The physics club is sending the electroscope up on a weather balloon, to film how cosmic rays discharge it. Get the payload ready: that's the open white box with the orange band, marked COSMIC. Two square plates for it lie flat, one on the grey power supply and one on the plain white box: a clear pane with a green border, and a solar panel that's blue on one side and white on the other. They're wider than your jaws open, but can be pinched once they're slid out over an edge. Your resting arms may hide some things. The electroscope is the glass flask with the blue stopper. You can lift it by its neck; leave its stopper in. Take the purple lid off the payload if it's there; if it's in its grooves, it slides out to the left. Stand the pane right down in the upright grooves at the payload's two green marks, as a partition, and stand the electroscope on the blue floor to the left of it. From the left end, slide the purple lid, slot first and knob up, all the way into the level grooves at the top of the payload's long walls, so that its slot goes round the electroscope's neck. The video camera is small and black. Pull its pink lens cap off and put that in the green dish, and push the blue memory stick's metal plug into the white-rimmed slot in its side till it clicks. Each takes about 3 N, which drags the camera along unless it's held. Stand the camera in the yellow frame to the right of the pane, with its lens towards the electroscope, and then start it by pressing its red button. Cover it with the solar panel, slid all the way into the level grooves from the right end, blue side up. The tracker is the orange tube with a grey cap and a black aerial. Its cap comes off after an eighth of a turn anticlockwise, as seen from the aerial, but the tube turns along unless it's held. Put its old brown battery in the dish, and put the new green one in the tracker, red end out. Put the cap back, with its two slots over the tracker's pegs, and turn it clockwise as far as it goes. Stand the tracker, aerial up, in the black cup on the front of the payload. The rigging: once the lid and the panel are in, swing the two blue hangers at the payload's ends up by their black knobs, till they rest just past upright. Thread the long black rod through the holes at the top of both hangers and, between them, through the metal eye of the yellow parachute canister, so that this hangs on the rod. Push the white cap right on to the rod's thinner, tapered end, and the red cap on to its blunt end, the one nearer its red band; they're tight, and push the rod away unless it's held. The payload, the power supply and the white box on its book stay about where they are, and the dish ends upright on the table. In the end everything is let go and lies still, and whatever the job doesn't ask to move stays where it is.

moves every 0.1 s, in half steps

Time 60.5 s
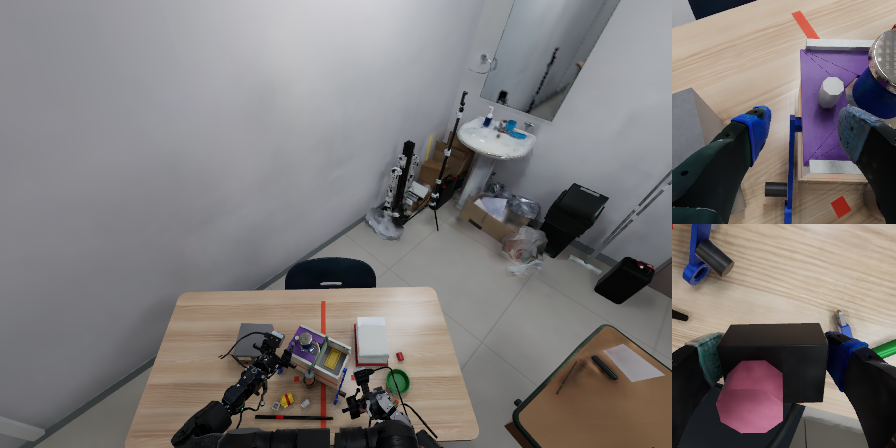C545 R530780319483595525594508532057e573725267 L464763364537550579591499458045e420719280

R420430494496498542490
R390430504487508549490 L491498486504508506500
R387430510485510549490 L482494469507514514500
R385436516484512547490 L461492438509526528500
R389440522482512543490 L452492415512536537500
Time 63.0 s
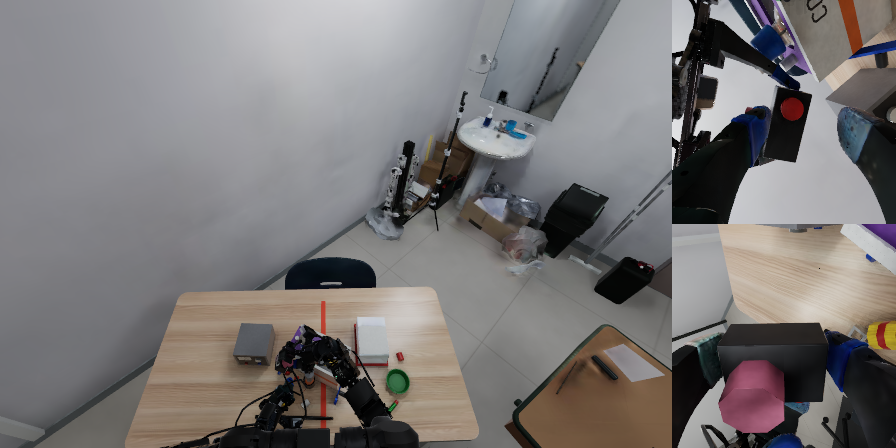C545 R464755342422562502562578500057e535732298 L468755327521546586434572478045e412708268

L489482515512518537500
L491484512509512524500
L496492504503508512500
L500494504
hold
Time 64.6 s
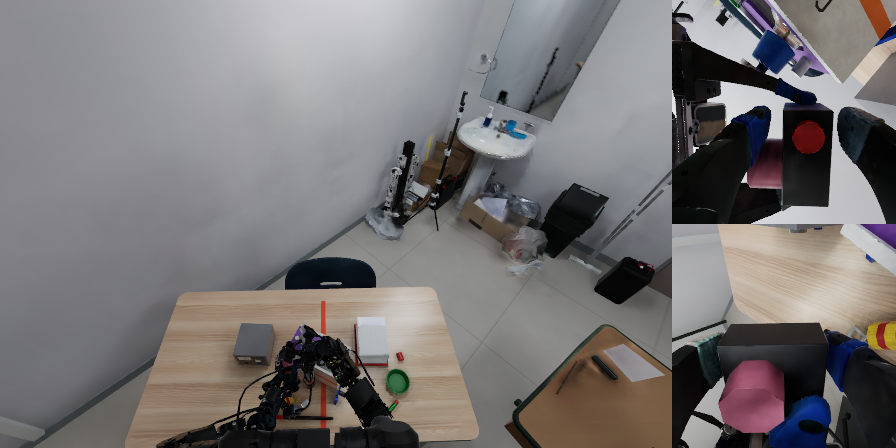C545 R464755342422562502562578500057e536732298 L470757338523546586422561488045e414712272

hold
hold
L500500500500500500460
L500500500500500500460
L500500500500500500468
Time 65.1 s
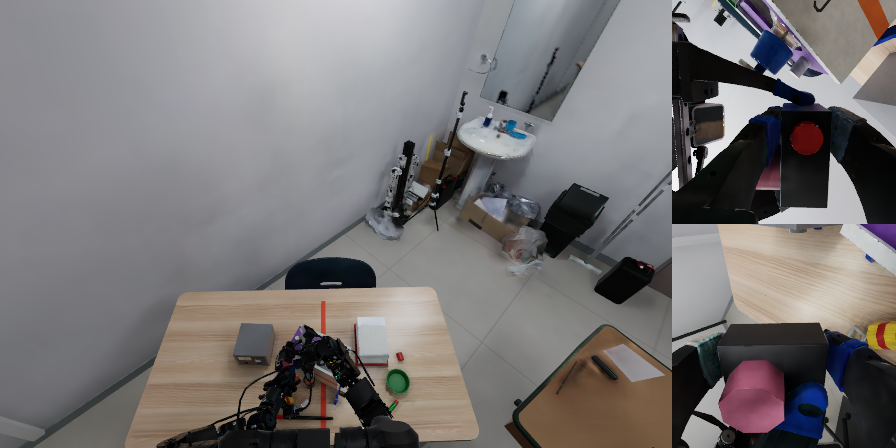C545 R464755342422562502562578499057e536732298 L470757338522546586422561487028e414713272

L500500500502500500472
L500500500500500500472
L500500500500500500472
hold
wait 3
R500500500500500500514
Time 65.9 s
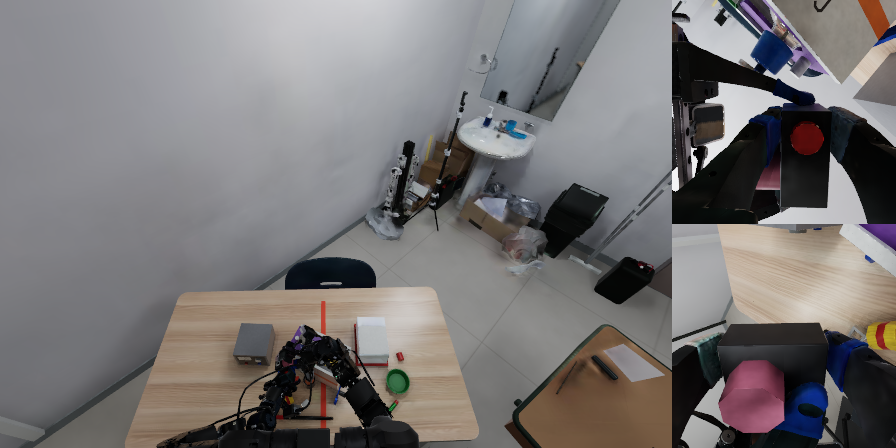C545 R464755342422562502562578500058e536732298 L470757338522546586422561488028e414713272

R500500500500500500513
R500500500500500500511
hold
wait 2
R514488499
R528478499
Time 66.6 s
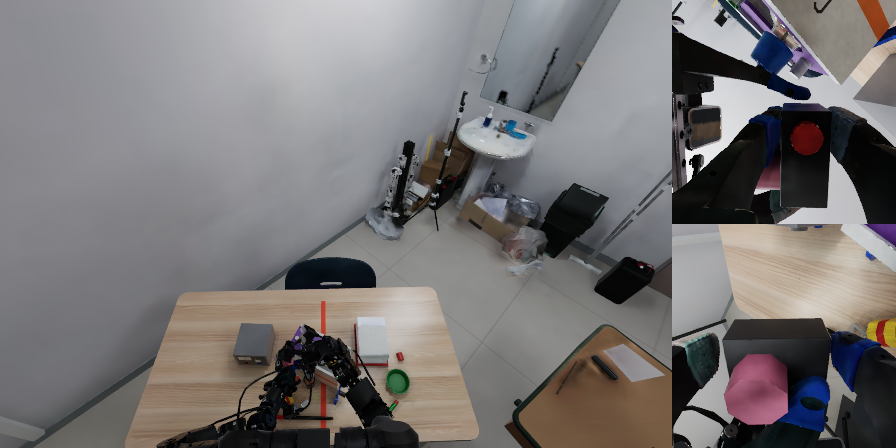C545 R465753342422563502563578500069e537732299 L470758338522546586422561488028e414713272

R538462500506492500500
R538450500514484503500
R526444501528472503500
R514450499538462504500
R508472498542456504500
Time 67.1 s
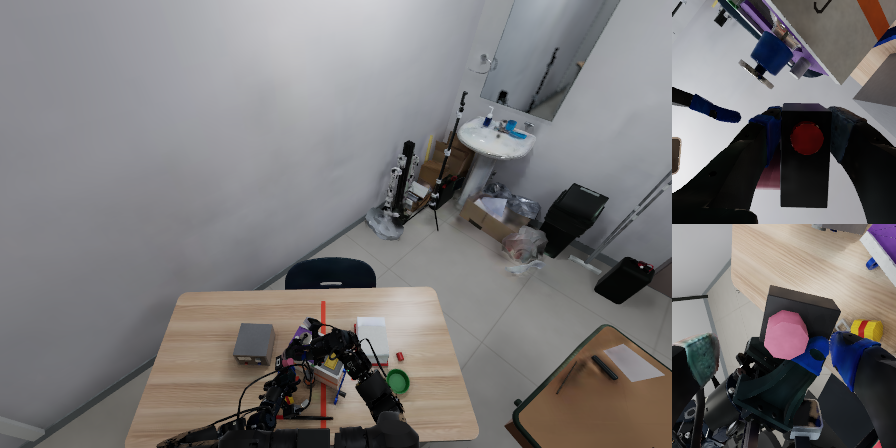C545 R472742341420561497557576530069e543729302 L470758338522546586422561488028e414713272

R510494497540456504500
R510510497534460502500
R510514497532464502500
R508514496524472501500
R508512498518480499500
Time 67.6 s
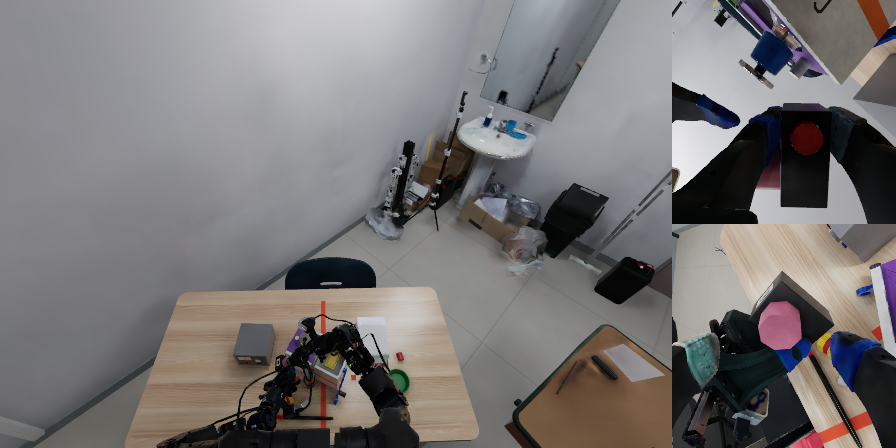C545 R473743340421560489539564566069e546727305 L470758338522546586422561488028e414713272

R504508500508490498500
R502504500
R502504500
hold
hold
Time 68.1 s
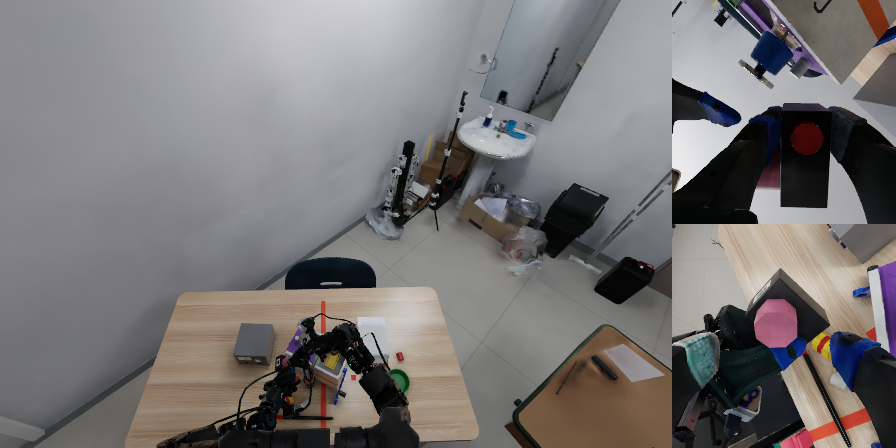C545 R473743341422561488538562569069e546726306 L470758338522546586422561488028e414713272

R492512496500498498480
R482522491502498498480
R472526491500498500489
R468524490
R480518493
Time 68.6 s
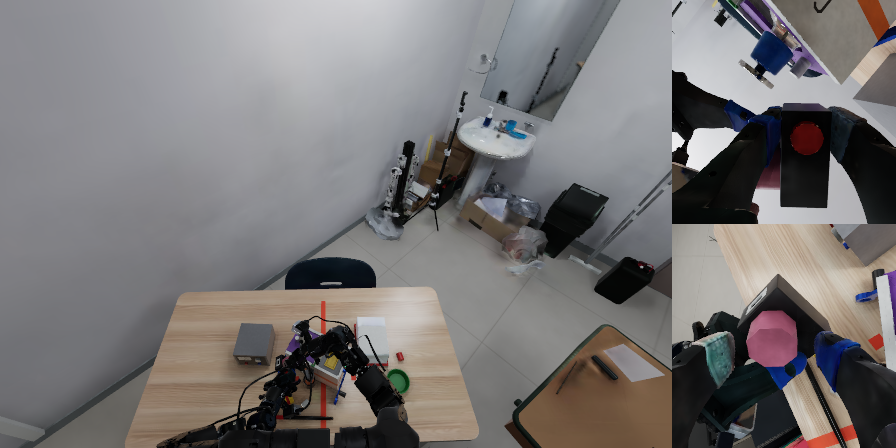C545 R469747340422562488537561570050e543727306 L470758338522546586422561488028e414713272

R494508496e504498502
Re508496502
hold
hold
hold
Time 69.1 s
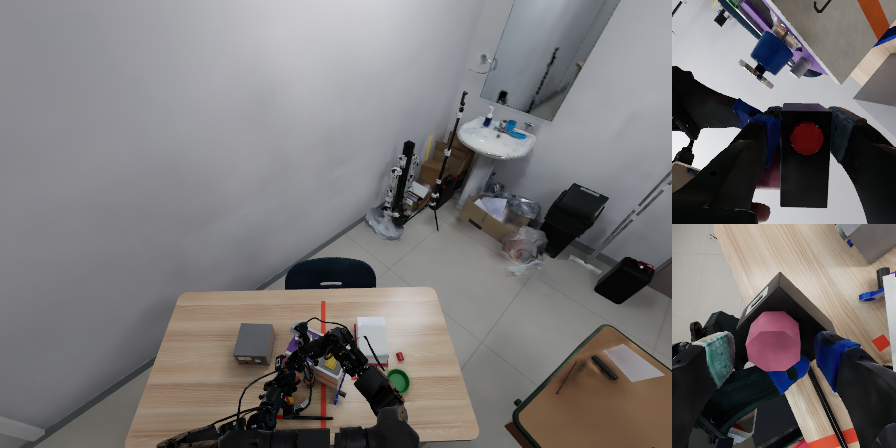C545 R468748339422562487537561570050e544727306 L470758338522546586422561488028e414713272

R500500502500502500460
R500500502500502500460
R500500500500500500464
R500500498500500500471
R500500500500500500471
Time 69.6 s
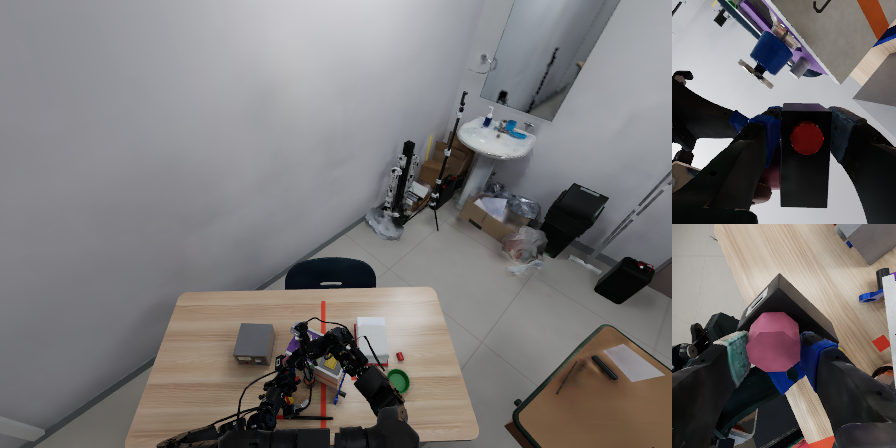C545 R468748339422561487537562569029e544727306 L470758338522546586422561488028e414713272

R500500500500500500471
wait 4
R508494500
R516488503
R522486505
R522484503
R522482503
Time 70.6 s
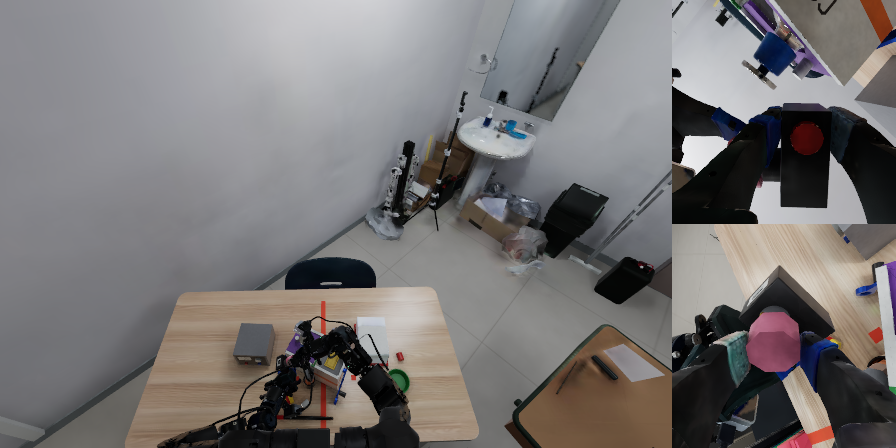C545 R472746339423562487537562569029e546726306 L470757338523546586422562488028e414713273

R520482505
R510486505
R504492504
R500494500
R500494502
R498494502
R498496502
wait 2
R520508501500504494490 L502498500497496490490
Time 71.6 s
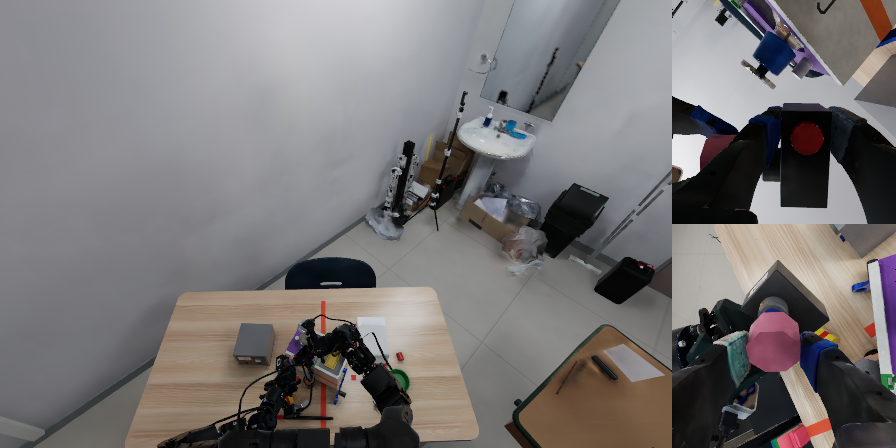C545 R475745340423562487538561569029e549726305 L470757338523546586423562487028e414713272

R540518502499508488490 L500494502493494478490
R574534504495516480490 L498486504488488461490
R596548501493522474490 L496482504483482451490
R614558502494526468490 L498480504481480445490
R618558500492526468490 L498480504481480441490
